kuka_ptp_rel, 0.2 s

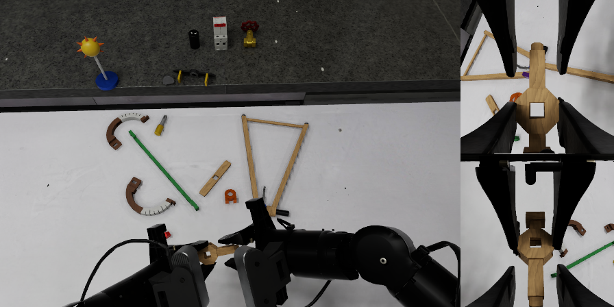R joints 37 72 -49 53 43 -109, 194 -27 201, 17 75 -63, 85 21 48, 29. L joints -59 68 -38 18 13 14, 188 16 190, 49 -63 -60, -85 -21 -48, 31. Camera 91 -23 710, 48 -2 -88, -5 -100 0

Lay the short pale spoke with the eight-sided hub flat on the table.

R: PTP_REL {A1 0.01, A2 0.01, A3 0.09, A4 0.04, A5 -0.07, A6 -0.05}
R: GRIP(28.4)
L: GRIP(0.0)
